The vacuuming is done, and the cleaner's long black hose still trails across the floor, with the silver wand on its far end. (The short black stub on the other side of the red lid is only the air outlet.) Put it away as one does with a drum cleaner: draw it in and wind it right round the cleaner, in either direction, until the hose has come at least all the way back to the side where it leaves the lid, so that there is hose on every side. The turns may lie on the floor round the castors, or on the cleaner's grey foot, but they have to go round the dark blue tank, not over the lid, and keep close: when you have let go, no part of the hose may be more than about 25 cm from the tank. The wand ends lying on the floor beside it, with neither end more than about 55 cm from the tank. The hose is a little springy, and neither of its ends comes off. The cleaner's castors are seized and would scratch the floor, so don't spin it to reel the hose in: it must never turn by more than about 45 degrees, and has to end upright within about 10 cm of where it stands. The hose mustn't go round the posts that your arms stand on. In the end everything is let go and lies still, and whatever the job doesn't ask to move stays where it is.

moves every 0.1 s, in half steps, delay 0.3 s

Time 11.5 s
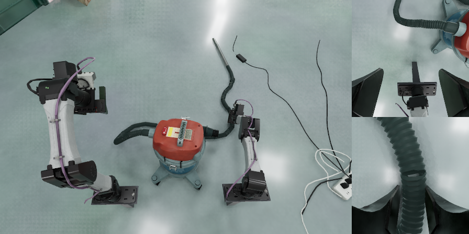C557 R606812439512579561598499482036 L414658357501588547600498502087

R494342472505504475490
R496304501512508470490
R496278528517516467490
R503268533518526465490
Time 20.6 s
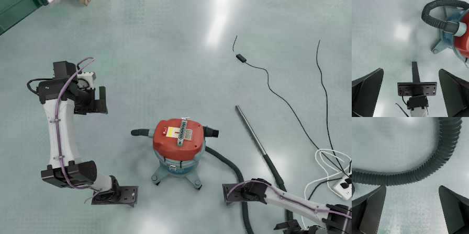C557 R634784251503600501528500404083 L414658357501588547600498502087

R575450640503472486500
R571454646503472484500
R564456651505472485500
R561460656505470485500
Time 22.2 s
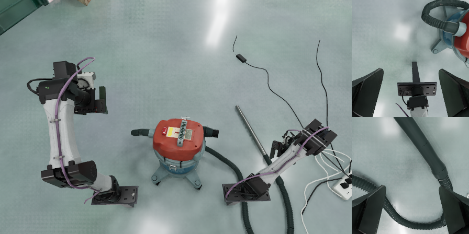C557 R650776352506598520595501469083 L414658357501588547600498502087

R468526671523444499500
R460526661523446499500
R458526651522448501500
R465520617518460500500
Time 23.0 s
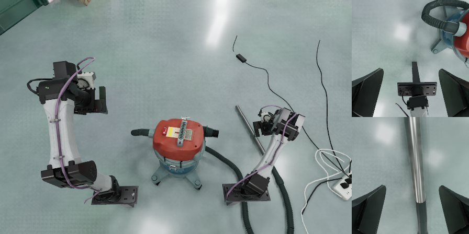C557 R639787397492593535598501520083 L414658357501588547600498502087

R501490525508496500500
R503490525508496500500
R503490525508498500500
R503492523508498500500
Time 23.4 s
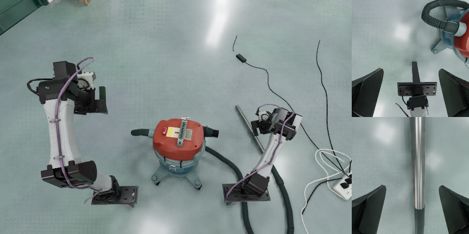C557 R639787398490593535597502523083 L414658357501588547600498502087

R501496516506498499500
R500500510
R500500508
R503500505
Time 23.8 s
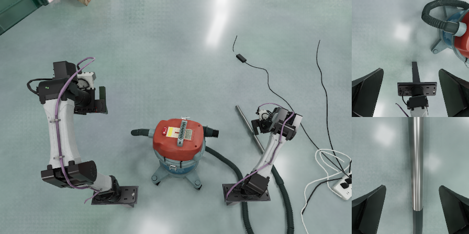C557 R639786400489592537597502524083 L414658357501588547600498502087

R503500505
R505500505
R505500505
R504498503
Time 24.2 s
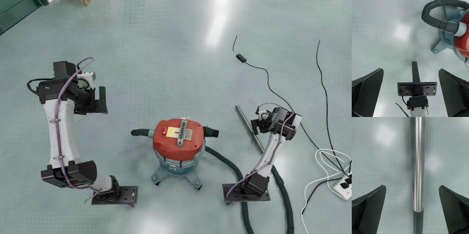C557 R638786400489592537597502525083 L414658357501588547600498502087

R504498503
hold
hold
hold
R503516507504498501500
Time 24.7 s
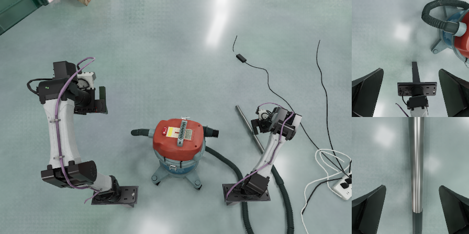C557 R639786401489592538597501525083 L414658357501588547600498502087

R507534514510498502500
R509574535515494505491
R509606547519494506491
R503614554515496505485
R494606550507498504490
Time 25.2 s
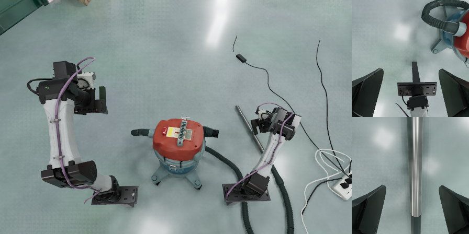C557 R639791403488591541596501526080 L414658357501588547600498502087

R492572545504500503491
R486546538
R483520515497502505500
R484510497494504507500
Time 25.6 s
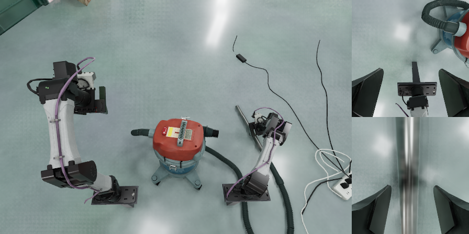C557 R641811412487587547596498529064 L414658357501588547600498502087

R485510483492504509500
R488510481492504509500
R488510481492504509500
R487510483492504507500
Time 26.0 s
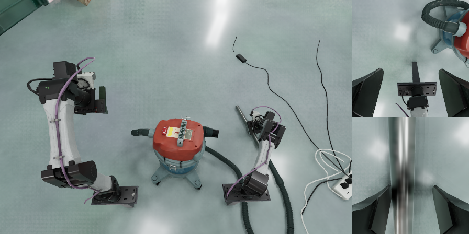C557 R640812416488586549595496530063 L414658357501588547600498502087

R491508486492504507500
R492506488495502505500
R495506493
R497504495
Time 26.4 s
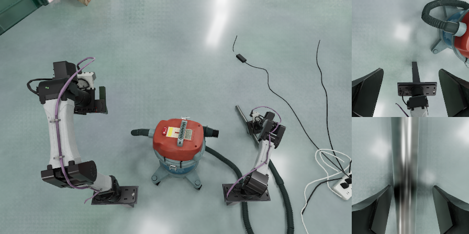C557 R639812415486587548596499529063 L414658357501588547600498502087

R497504495
R497504495
R497504495
R497504495
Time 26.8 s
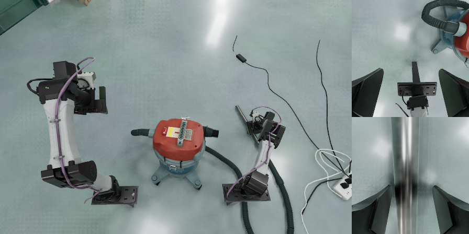C557 R639812415486587547596500528063 L414658357501588547600498502087

R497504495
R497504495
R497504495
R497504495
R497504495
R497504495500500500460
R497504495500500500460
R499504494498500500460
R499504494498500500466
R499504494498500500466
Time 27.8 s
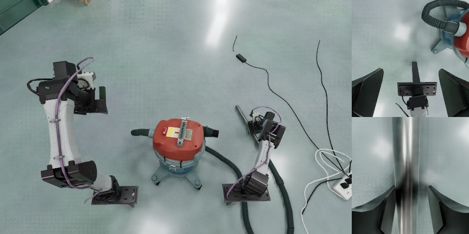C557 R639812415486587548596500529034 L414658357501588547600498502087

R499504494498500500466
R499486494
R499466494
R499422496
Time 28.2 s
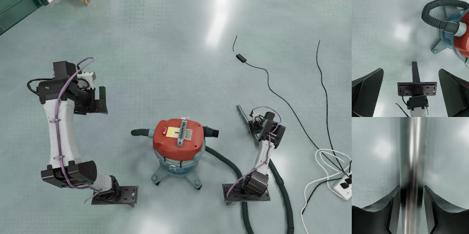C557 R639812415486587548596500529034 L414658357501588547600498502087

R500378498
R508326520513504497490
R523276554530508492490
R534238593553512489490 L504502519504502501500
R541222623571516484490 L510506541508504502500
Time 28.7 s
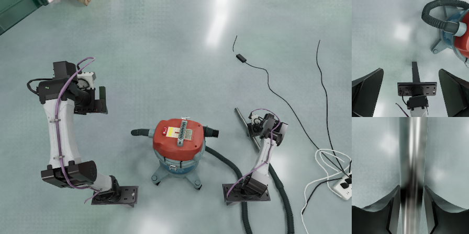C557 R632810404479590539595510529034 L414658357501588547600498502087

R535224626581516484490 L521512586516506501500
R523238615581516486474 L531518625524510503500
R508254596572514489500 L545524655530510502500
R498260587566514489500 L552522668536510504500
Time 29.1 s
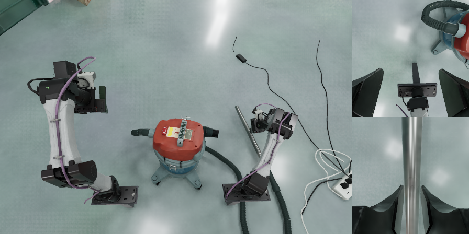C557 R630781408480583553597508524000 L415658361502587549600498500087

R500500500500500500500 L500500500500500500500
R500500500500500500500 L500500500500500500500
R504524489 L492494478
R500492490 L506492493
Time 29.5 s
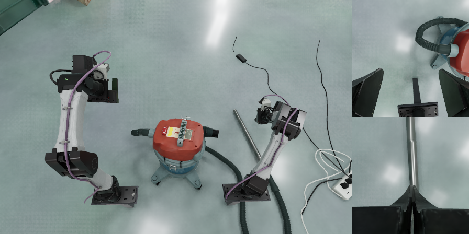C557 R628759414483570569598505519000 L423663379506583556600499491087

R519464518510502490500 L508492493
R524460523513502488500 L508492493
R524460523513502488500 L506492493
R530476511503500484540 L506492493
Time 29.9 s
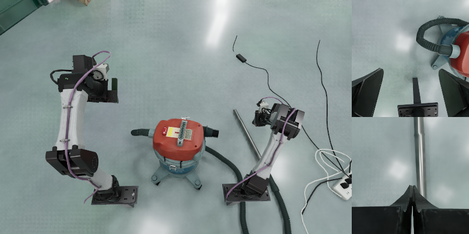C557 R625767410479575563598511519000 L420664377505584554600498494087

R533492497494498482540 L503492495
R542532466473494474540 L503492495
R552568439452490465540 L503492495
R559602414435488460540 L501494494
R555630385422488461525 L499496496
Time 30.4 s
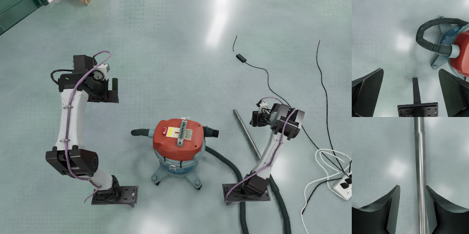C557 R626768409480578560597510520043 L421663377505584554600499493087

R543616384427490466507
R538586400439490471500
R530542437460492477500
R527512469477494481500
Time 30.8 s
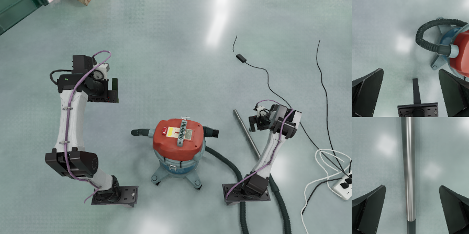C557 R633784399490593535597501524085 L421662376505583555600499493087

R522498484487494485500
R517498489490496488500
R514498491492496490500
R514498493492496490500
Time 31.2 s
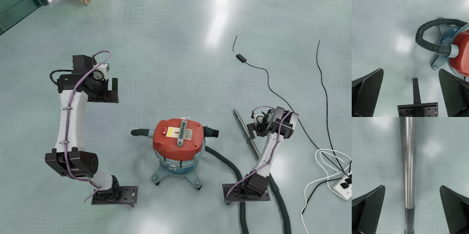C557 R634789392494597523597500526086 L421662376505583555600499493087

R511498496493496492500
R507500497495498495500
R501502496
R497506495
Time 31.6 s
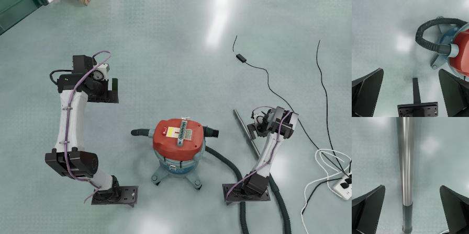C557 R636789391497598520596497527086 L421662376505584555600499493087

R495506497
R496506499
R496504499
hold
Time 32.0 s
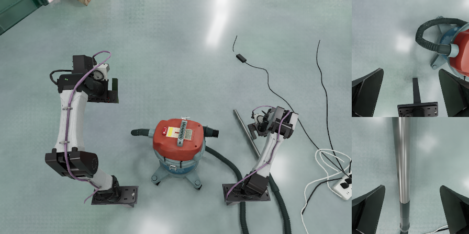C557 R636789391498598519596496527086 L421662376505584555600499493087

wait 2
R495518495500502502496
R488538489497504504500
R482582486495504505485
R480616490495506505487
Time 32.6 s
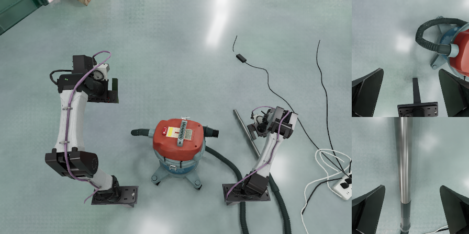C557 R636789390498598518596497527085 L421662376505584555600499493087

R487612503499506504486
R493592513504506501494
R503556525507504497494
R509534535511504496500
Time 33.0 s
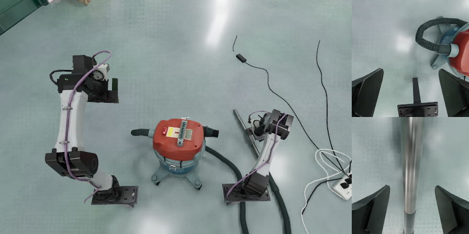C557 R632806386494599512596502527068 L421662376505584555600499493087

R510516531509504496500
R506510518507504497500
R501508506504504499500
R499508504
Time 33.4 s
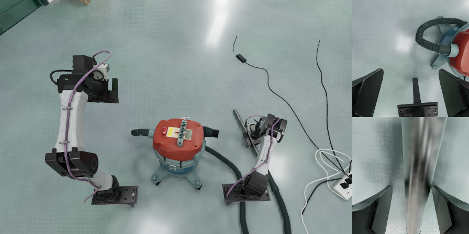C557 R633813388496599513596501527062 L421662376505584555600499493087

R499508504
R499508504
R498508502
R498508500
R498508500
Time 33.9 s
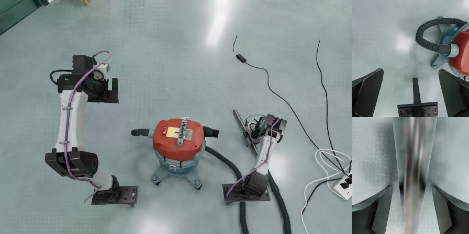C557 R633813389496599513596500526062 L421662376505583555600499493087

R498508498
R498508498
R498508498
R498508498
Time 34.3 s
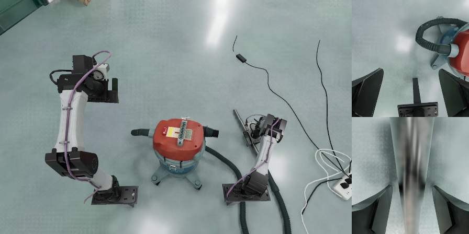C557 R633813389496599513597500525062 L421662376505583555600499493087

R498502498
R498496498
R498496498502500502460
R498498498502500502460
R493496494499498504460
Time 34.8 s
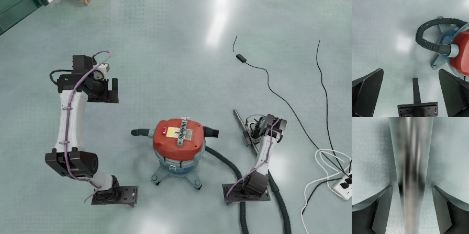C557 R633813389496599514597500524062 L421662376505583555600499493087

R495496493499498504466
R495498493499498504466
R495496493499498504466
R497478493505500505490
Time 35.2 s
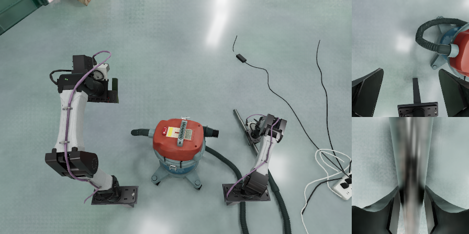C557 R633813390497599514597499524034 L421662376505584555600499493087

R501456496511500504490
R502414500523502509490
R504372511532502511490
R507328536545504511490
